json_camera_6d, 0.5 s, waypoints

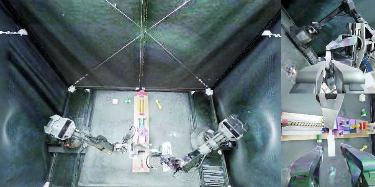R 94 330 906, -52 -2 85, 1 -100 -1, 29. L 45 331 910, 100 2 1, 1 6 -100, 8. Camera 1216, 2 -45 -89
{"right": {"position": [0.094, 0.330, 0.906], "rotation": [-0.854, -0.005, -0.520, 0.014, -1.000, -0.013], "gripper": 0.029}, "left": {"position": [0.045, 0.331, 0.910], "rotation": [0.017, -0.998, -0.062, 0.013, 0.062, -0.998], "gripper": 0.008}}

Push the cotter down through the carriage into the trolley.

{"right": {"position": [0.093, 0.331, 0.908], "rotation": [-0.854, -0.005, -0.520, 0.015, -1.000, -0.015], "gripper": 0.000}, "left": {"position": [0.045, 0.331, 0.910], "rotation": [0.014, -0.998, -0.062, 0.011, 0.062, -0.998], "gripper": 0.000}}
